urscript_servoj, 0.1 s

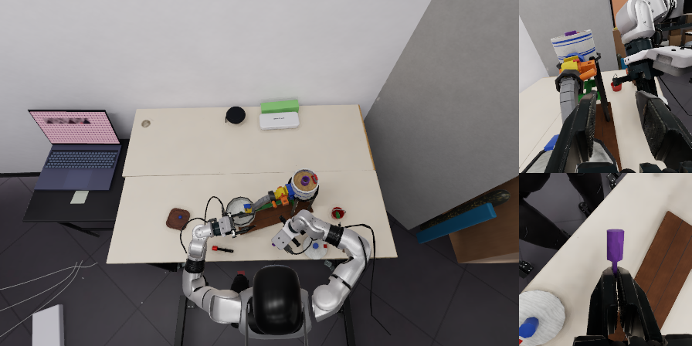R joints -88 -57 71 -17 26 17 70, 229 -33 115, -15 41 -90, 72 67 18, 3. L joints -24 44 8 -17 -43 23 -65, 269 73 222, 22 -98 1, -96 -21 -19, 36. Camera 20 39 1116, 44 0 -90, -2 -100 -1
servoj([-1.5354, -1.0021, 1.2324, -0.2999, 0.4517, 0.2882, 1.2271]) # right
rq_move(244) # right
servoj([-0.4247, 0.7721, 0.1385, -0.2952, -0.7588, 0.3927, -1.1395]) # left
rq_move(141) # left

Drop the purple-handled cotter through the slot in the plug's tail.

servoj([-1.5531, -1.0277, 1.1159, -0.2922, 0.6148, 0.3705, 1.1679]) # right
rq_move(255) # right
servoj([-0.3814, 0.7634, 0.1576, -0.3101, -0.7227, 0.3268, -1.1492]) # left
rq_move(144) # left
